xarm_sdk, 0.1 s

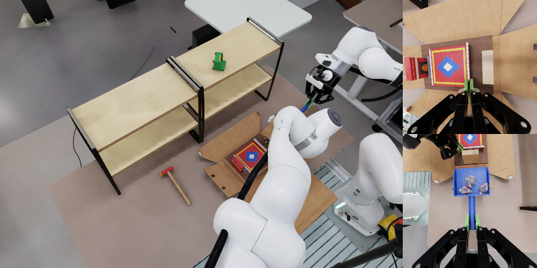R 375 -445 149, -2 54 -84, 100 3 0, 15. L 325 -196 68, 35 25 -90, 2 -96 -26, 5. Camera 9 392 1150, 44 -32 -84, -60 -80 0
right.set_servo_cartesian([375.1, -445.5, 149.4, -179.8, -33.0, 91.6])
right.set_gripper_position(150)
left.set_servo_cartesian([325.1, -195.7, 68.3, -163.7, -20.3, -4.4])
left.set_gripper_position(50)

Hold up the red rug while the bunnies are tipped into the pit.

right.set_servo_cartesian([375.2, -445.4, 149.5, -179.8, -33.0, 91.5])
right.set_gripper_position(0)
left.set_servo_cartesian([324.2, -188.4, 84.8, -174.0, -20.9, -0.8])
left.set_gripper_position(2)
